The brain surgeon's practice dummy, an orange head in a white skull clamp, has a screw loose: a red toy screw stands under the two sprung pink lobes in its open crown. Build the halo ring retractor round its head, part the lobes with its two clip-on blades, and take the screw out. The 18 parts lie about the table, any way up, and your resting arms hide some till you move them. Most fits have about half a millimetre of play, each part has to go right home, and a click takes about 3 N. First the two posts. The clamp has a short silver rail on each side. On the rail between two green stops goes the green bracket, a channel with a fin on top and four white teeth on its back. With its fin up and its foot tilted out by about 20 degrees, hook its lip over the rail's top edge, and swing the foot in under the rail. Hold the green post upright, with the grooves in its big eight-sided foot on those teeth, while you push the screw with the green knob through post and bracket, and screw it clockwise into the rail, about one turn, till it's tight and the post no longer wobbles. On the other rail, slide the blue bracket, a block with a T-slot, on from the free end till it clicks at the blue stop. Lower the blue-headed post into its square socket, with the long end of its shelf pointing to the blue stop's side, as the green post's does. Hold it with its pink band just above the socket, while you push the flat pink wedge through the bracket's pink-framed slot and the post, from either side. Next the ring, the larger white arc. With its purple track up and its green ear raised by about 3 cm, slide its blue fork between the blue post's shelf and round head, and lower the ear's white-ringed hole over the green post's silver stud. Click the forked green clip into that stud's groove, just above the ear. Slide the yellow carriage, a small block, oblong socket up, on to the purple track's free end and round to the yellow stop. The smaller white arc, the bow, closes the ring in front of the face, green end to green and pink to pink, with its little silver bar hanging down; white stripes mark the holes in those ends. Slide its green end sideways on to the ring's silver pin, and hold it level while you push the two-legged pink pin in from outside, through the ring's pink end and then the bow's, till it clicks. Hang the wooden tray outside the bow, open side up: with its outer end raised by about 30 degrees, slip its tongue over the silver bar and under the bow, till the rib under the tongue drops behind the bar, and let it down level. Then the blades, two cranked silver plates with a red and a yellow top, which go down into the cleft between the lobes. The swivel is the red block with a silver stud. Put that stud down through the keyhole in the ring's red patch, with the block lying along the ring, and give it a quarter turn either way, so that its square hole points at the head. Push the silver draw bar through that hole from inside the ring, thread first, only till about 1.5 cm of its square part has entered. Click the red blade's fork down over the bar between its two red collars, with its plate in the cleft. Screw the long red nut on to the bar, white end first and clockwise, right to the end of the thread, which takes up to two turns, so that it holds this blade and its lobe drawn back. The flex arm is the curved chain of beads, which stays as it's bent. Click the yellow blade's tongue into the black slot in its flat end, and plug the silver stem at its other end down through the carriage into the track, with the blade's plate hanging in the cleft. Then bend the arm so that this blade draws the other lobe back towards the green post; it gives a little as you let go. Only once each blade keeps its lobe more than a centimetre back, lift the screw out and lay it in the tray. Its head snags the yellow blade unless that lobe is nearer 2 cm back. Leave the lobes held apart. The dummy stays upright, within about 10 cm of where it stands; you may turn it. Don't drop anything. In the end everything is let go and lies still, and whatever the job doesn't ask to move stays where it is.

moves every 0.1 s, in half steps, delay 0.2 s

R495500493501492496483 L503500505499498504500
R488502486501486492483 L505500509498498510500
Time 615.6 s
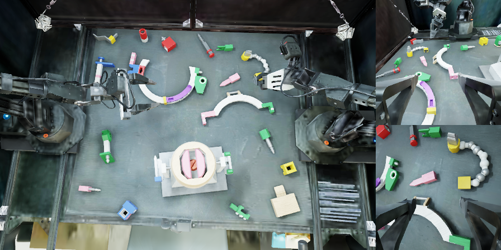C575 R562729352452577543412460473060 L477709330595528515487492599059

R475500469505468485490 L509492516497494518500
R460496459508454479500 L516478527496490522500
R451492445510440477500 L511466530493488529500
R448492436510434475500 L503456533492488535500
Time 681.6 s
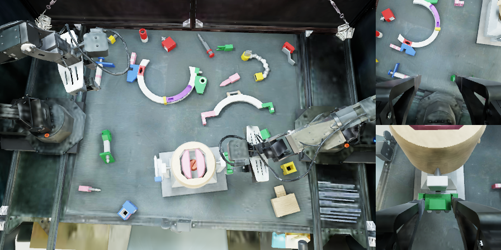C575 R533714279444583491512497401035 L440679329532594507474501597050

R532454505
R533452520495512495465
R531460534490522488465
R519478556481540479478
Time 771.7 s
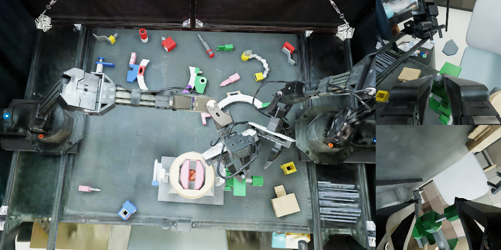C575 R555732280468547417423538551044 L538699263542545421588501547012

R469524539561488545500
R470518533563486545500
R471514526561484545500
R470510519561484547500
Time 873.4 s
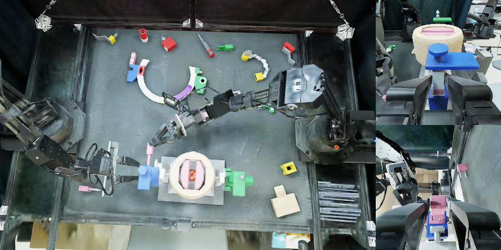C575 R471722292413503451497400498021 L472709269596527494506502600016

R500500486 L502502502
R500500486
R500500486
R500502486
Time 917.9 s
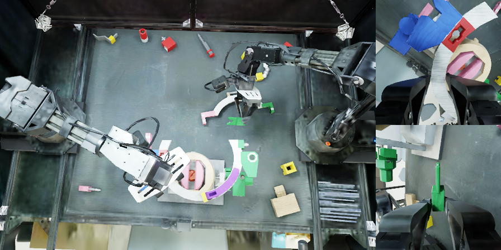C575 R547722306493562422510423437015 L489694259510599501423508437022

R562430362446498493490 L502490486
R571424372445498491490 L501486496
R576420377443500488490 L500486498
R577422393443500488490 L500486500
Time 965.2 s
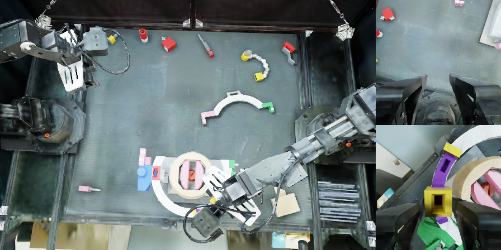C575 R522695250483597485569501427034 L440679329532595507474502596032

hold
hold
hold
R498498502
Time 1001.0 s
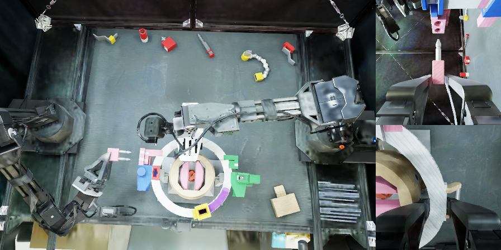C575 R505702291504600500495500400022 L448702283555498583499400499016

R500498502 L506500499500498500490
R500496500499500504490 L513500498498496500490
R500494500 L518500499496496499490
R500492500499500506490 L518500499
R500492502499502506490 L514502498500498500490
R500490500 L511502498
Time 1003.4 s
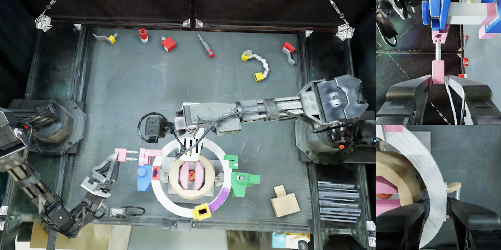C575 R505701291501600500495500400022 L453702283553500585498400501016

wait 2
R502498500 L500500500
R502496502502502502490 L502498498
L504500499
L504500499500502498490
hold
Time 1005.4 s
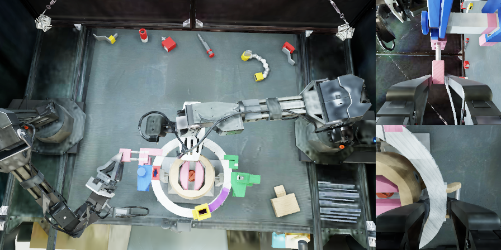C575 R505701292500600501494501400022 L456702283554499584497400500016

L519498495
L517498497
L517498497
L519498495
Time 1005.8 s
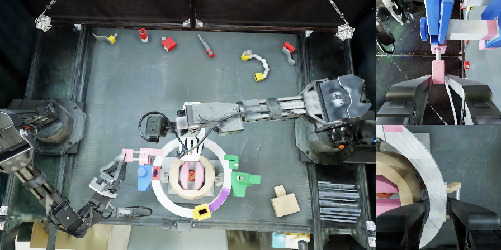C575 R505701292500600501494501400022 L458702283554499584497400500016

L517498497
L517498497
L519498497
L517498497
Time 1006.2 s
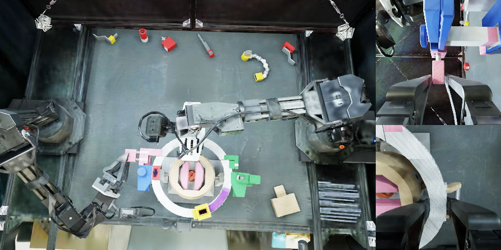C575 R505701291500600501494501400022 L460702282554498584497400500016

L519498497
L521498497
L519500497
L519498495
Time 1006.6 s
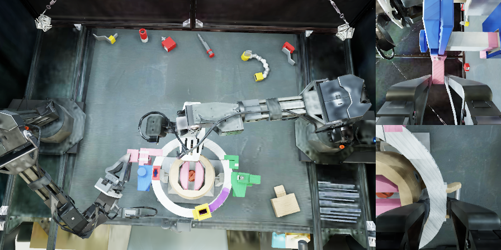C575 R505701292500600501494501400022 L462702282553498585497400500016

L521498495
L500500500500500500490
hold
hold
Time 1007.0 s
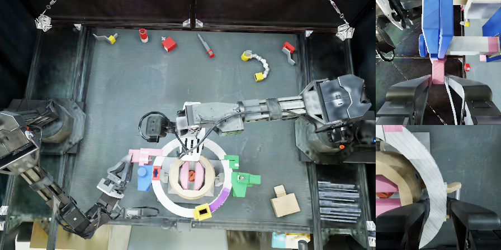C575 R505701291500600501494501400022 L463702282553498585497400500016

hold
R496500499
R494500501
R494500501
R494502501
R494502501
R494502501
R494502501
R494500501
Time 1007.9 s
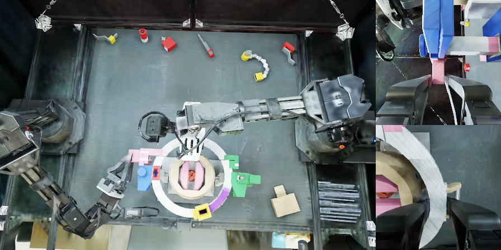C575 R505701292500600501494501400022 L463702282553498585497400500016

R494502501
R494502501
R494502501
R494502501
R494502501 L504500499
R494502501
R494502501
R494502501
R494502501 L508500499
R494502501 L510500500
R494502499 L510500500
R496502499 L510500500
R494502499 L510500500
R494502501 L510500500
R496502501 L512500500
R496502501 L512500500
R496502499 L512500500
R494502499 L512500500
R494502499 L512500500
R496502501 L512500500
R496502501 L500500500
R496502501
R496502499
R496502499
R496500499
R496502499
R496500499
R496502501
R496500501
R496502499
R496500499
R496500499
R496500499500498502514 L500500498500500500514
R496500501500500502513 L500500498500500500512
R496502501500500500511 L502500498500500500509
R502504502
R504506503
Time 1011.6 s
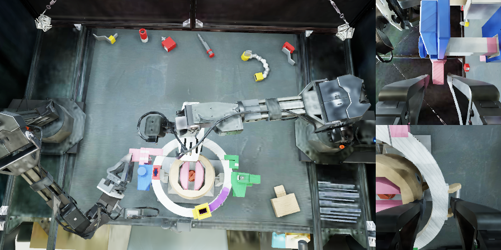C575 R504700291499600500494500400033 L463702282553498585497400500026

R506508503
R506508503
R506508503
R506508503
R506508503
R506508503
R506510503
R506508503
R506510503
R506508503
R504506503
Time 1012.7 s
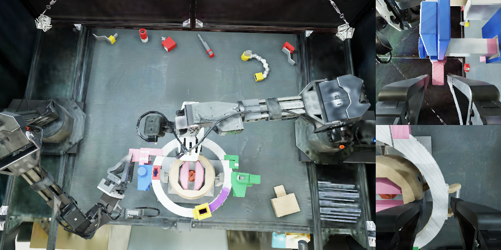C575 R504700291499600500494500400033 L463702282553498585497400500026

R504506503
R504504503
R504504503
R504504503
R502504500
R504504501
R502504502
R502504502
R502504502
R502504502
R502504502
R502504502
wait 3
R502500500 L497500495
R502492500 L493500491
R502470500 L484500475
R500448498 L475500459
R516430480499488504526 L471496455498504500495
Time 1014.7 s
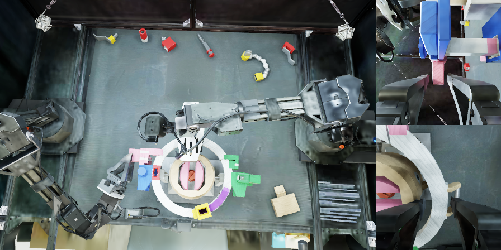C575 R505700291501600500494501400033 L462702282551498586497400500026

R533426463499476504526 L473492459498506502495
R568432436497456508515 L485478491495510503500
R596432413496440513500 L497464520493512503500
R623450411496430513500 L504442570487518504500
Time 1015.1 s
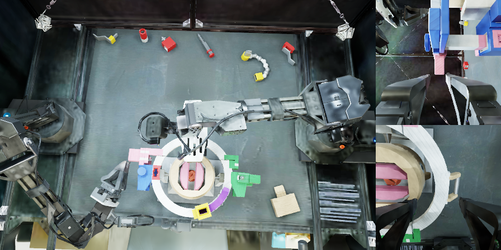C575 R508692289502600501502501400058 L459702276553499585498400500022

R632466417496428511500 L508428605486524508500
R639482432498428510500 L506430631486526508500
R644494443498428510500 L502442642489528506500
R647508458498428510500 L518456635499530506500
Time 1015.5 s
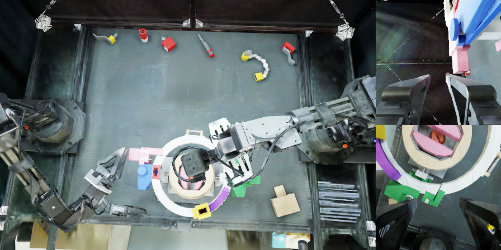C575 R531685274496600498547500412058 L460691290563508577503400508022

R647518468498428510500 L537464628509530508500
R632540476499428508500 L553464627524528512500
R617560479499428506500 L558460625536528514500
R582594471504432501500 L546476611548524518500
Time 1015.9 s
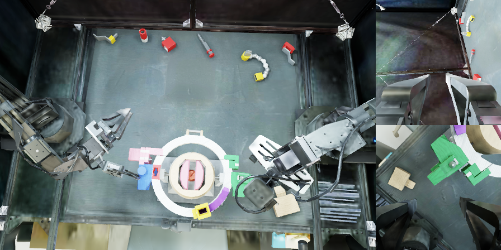C575 R556687269491599494581503441058 L465683314575510566510401504022

R554618458509434497500 L534492599553522521500
R542638456511434494500 L544538562551518521500
R542646458514432492500 L558576538545514520500
R550648470514434492500 L561606508531516518500
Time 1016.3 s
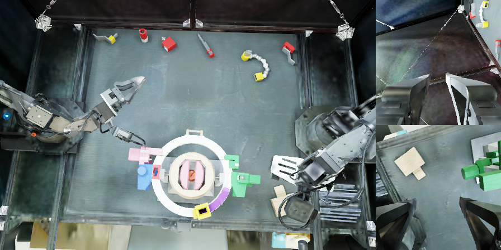C575 R567701265493599493596505474058 L472679331581501559517404478022

R556646479514432492500 L556616495521520518500
R548626490512448492500 L536596492512516514500
R539608497509464493500 L521576494506512511500
R522576500505482495500 L507544495503506507500
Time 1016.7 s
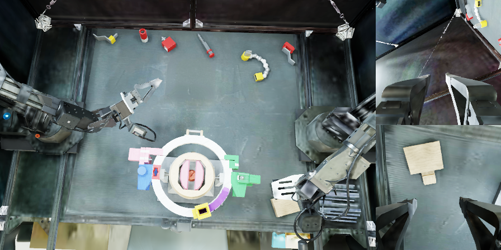C575 R576728260498600498598502518058 L483696334586498550522411459022

R514554500503492496500 L500526500501502506500
R510532502 L496516501
R510518504 L493514503
R510512504 L493514503
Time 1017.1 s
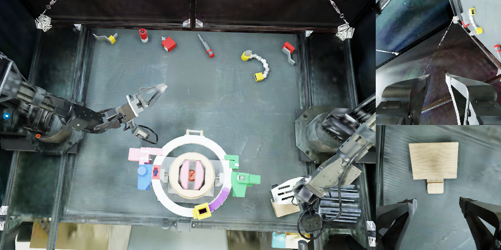C575 R577737260499600499597502525058 L485700333588499548522412457022

R510510502 L493514503
R508510501 L493514503
R508510501 L493514503
R508510501 L493514503
R508510501 L496512501
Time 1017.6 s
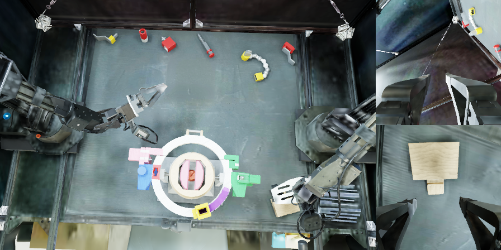C575 R577737260499600499597502525058 L484700333588499548522412457022

R508510501 L496510501
R508508501 L496510501
R508508501 L496510501
R508508501 L496510501
R508508501 L496510501
R508508501 L496510501
R508506501 L496510501
R506504501 L496510501
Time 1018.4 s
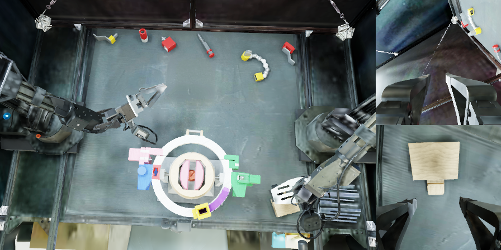C575 R578737260499600499597501525058 L484700333588499548522412457022

R504504503 L496510501
R504504503 L496510501
L496510501
L496510501
L498508500
L498506502
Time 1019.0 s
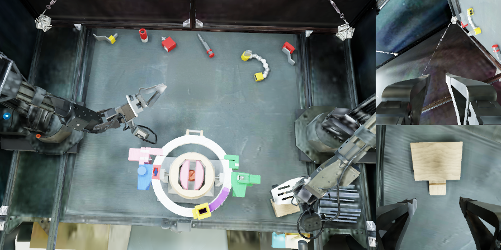C575 R578738260500600500597500525058 L484701333588500548523413457022

hold
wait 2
R500506500
R500512500
R498516500
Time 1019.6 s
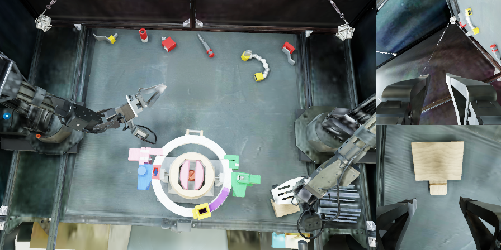C575 R578738261500600500597500525058 L484701333588500548523413457022

R498516500
R498516500
R498516500
R498516498
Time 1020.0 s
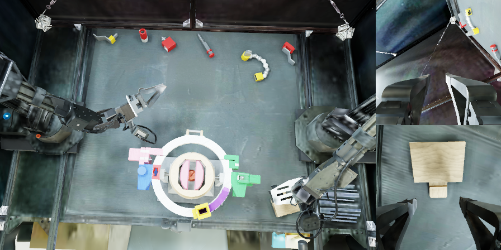C575 R578741260500600500597500525058 L484701333588500548523413457022

R498516500
R498516500
R498514500
R498514502
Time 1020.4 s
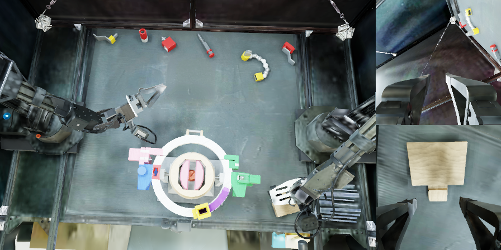C575 R578744260500600500597500525058 L484701333588500548523413457022

R498514502
R500516500
R500514502
R498514500
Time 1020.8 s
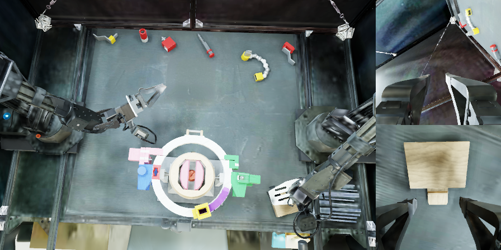C575 R578747260500600500597500525058 L484701333588500548523413457022

R498516502
R498516502
R498514502
R498508500
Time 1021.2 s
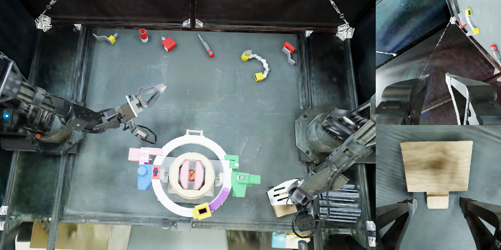C575 R578749260500600500597500525058 L484701333588500548523413457022

hold
hold
hold
hold
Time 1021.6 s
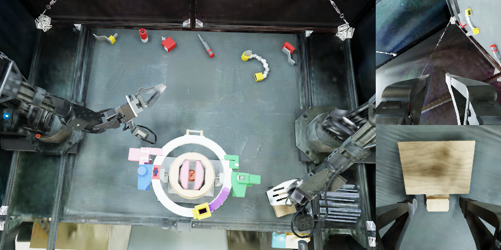C575 R578750260500600500597500525058 L484701333588500548524413457022

R498498502500500500460
R500498502500500500460
R500498500500500500460
R500498500500500500470
R500498500500500500470
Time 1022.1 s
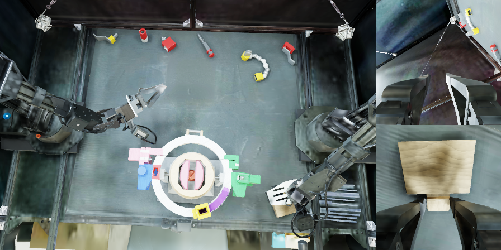C575 R578750260500600500597500526031 L484701333588500548524413457022

R498498502500500500470
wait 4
R498494500 L508498503
R498490500 L515500507
R500458500 L522498512
R496426497 L528494513
R489396502489520502490 L529492511
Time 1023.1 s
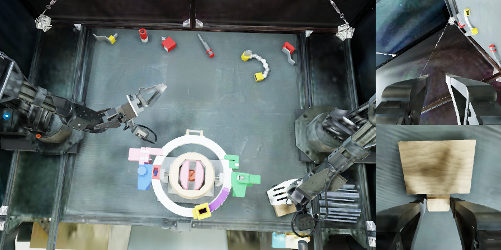C575 R579750261501600501597498526031 L484702334588501548525413457022

R483382507482540501490 L529492509
R479376515474558500490 L521492506
R482376521470566497490 L514490502
R494374525464568496490 L510490500
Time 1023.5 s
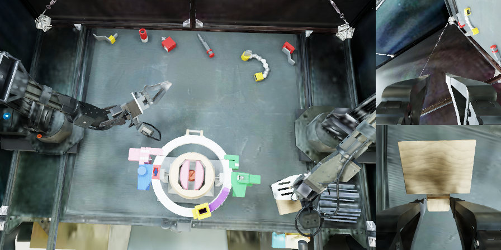C575 R578734263502600496599499513031 L488703336588502548525413458022

R502372527462568498490 L509490497
R508370526460566497490 L508492499
R512372524458564495490 L508492499
R478390510453558490490 L506490499
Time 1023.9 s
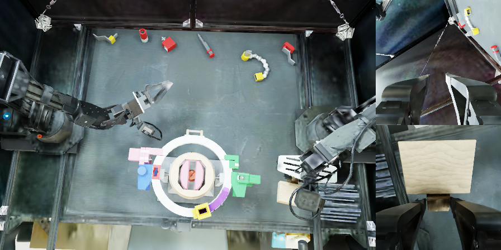C575 R579711268498597474595494469031 L488703337588502548525413457022

R443406498452554484490 L506490499
R398420501450550485490 L506490499
R371430506449544489490 L506490499
R356438526450542498490 L506490499
